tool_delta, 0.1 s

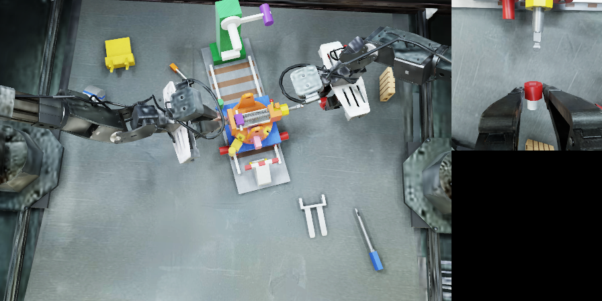R 212 858 322, -21 97 -9, -30 3 95, 19. L -3 834 271, 86 47 20, -24 2 97, 0. Camera 948, 1 97 25, 100 -1 0

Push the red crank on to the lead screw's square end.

R515503493497503502481
